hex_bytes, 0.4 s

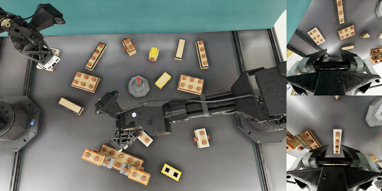R -27 656 73, 0 100 -2, 67 1 74, 50. L -311 555 292, 1 100 3, 78 1 -63, 50. Camera 704, 1 96 29, 100 -1 0

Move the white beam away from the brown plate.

7F77FD7FC8008008002C87FC7FD8028008008002D0
